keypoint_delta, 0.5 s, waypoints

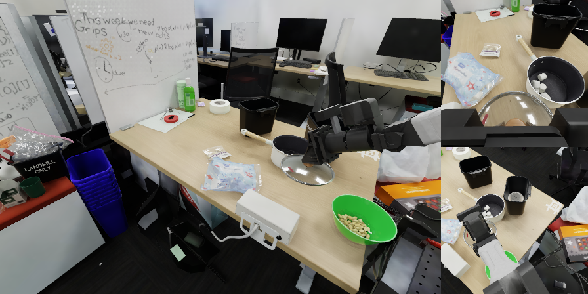R 290 380 505, -46 58 68, 83 0 56, 33. Camera 532, 1 55 83, 100 -1 0

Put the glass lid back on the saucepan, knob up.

R505465570536488535483488495
